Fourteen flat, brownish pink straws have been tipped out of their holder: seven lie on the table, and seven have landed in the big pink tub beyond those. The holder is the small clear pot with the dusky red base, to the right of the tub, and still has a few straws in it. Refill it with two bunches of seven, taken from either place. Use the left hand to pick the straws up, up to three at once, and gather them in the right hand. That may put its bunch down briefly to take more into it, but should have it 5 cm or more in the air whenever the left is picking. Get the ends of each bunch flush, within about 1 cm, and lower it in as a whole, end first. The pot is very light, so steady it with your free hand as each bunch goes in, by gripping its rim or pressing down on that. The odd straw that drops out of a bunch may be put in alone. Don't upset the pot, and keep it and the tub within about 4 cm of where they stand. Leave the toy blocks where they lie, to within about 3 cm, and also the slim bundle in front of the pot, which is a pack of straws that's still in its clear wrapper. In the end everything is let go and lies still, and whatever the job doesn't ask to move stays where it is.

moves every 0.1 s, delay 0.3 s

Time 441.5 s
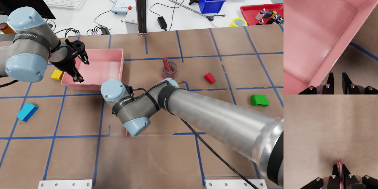C565 R472674299501600500600499502007 L419637334500600500552500415015

R539460497
R528472498
R518482498
R509490499
R504494499
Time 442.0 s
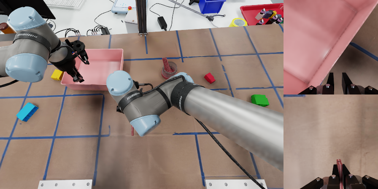C565 R481662298501600500600499502007 L419637334500600500552500415015

R502497500
R501498500
hold
hold
hold
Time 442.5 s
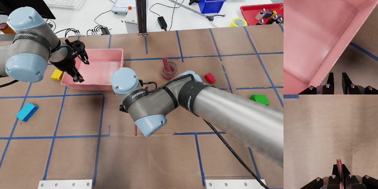C565 R484659298501600500600499502007 L419637334500600500552500415015

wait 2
R512493508503497502493 L500500500500500500485
R524485516506495503493 L500500500500500500485
R545471531512490505493 L508500501501501498485
R563459543516486506493 L515500503502501496490
R578457553522481508493 L543500509505504488500
